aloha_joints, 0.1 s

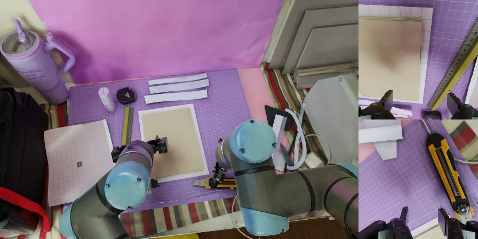R joints 94 -90 143 -156 -91 -54, 377 -145 53, 21 1 -98, -84 52 -18, 48. L joints 30 -78 144 -178 -59 -59, 447 75 65, 60 -2 -80, -8 99 -8, 83. Camera 149 2 779, 45 -5 -89, -10 -100 0
[0.526, -1.368, 2.516, -3.110, -1.033, -1.028, 0.94, 1.648, -1.573, 2.501, -2.730, -1.583, -0.941, 0.54]

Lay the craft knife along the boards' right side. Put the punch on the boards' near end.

[0.526, -1.368, 2.516, -3.110, -1.033, -1.028, 0.95, 1.621, -1.648, 2.488, -2.536, -1.577, -1.172, 0.55]
